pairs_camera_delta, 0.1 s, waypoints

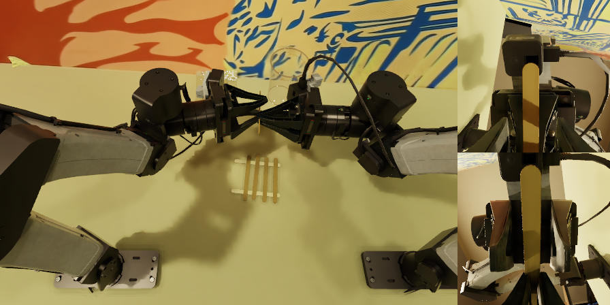R 67 -64 479, -100 -6 6, 1 61 80, 8. L 57 -85 494, 98 -17 14, 1 -61 -79, 34. Camera 587, 1 -43 -90

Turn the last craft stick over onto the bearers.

R: position x=+0 y=+0 z=+0 rotation rx=+0.4 ry=-0.4 rz=+0.2 grip=-4 | L: position x=-1 y=+2 z=+1 rotation rx=-0.2 ry=-0.2 rz=-0.2 grip=-1
